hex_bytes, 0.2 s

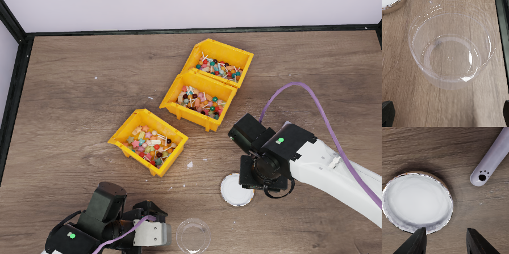R 155 772 208, -2 100 3, 99 3 -12, 32. L -64 793 88, 74 68 4, 6 -1 -100, 88. Camera 849, 0 91 42, 100 0 0

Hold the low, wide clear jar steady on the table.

8028048028007FC803A717FE7FF7FC800800800000
